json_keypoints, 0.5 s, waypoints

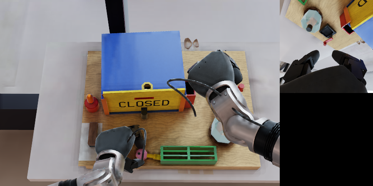R 377 -139 193, 29 -39 -87, 71 70 -7, 28, tips -12 58 127, -12 94 124, -47 34 57. L 266 25 41, -4 -65 -76, 100 -5 -1, 25, tips 25 60 120, 28 92 125, 51 33 44. Camera 3 2 892, 45 3 -89, 4 -100 -1
{"right": {"points": [341.9, -91.9, 297.9, 360.1, -155.3, 194.9, 394.1, -121.9, 191.4], "thumb": [-11.7, 58.2, 126.9], "index": [-12.2, 94.5, 124.4], "middle": [-47.3, 34.2, 56.8]}, "left": {"points": [270.5, 102.8, 132.1, 288.2, 23.4, 41.1, 243.7, 25.7, 41.4], "thumb": [24.7, 60.5, 119.9], "index": [28.1, 92.3, 124.7], "middle": [51.1, 33.1, 44.4]}}

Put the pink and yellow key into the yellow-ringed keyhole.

{"right": {"points": [341.9, -91.9, 297.9, 357.9, -157.4, 195.1, 396.3, -119.7, 191.2], "thumb": [-11.6, 58.7, 126.8], "index": [-12.0, 93.6, 124.2]}, "left": {"points": [283.6, 114.4, 206.6, 293.0, 45.4, 108.4, 273.4, 48.7, 106.2], "thumb": [24.9, 59.9, 120.1], "index": [28.3, 93.1, 124.9], "middle": [51.0, 33.2, 44.3]}}
